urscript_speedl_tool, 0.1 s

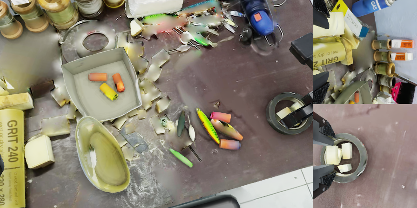R 346 719 200, -1 100 0, 87 1 49, 37. L -376 623 112, 0 57 82, 100 0 0, 82. Camera 767, 0 95 31, 100 0 0

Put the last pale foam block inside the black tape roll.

speedl(in_tool([-0.003, 0.005, 0.024, 0.00, 0.00, 0.00]), a=5) # right
rq_move(172) # right
speedl(in_tool([0.000, 0.000, 0.000, 0.00, 0.00, 0.00]), a=5) # left
rq_move(0) # left
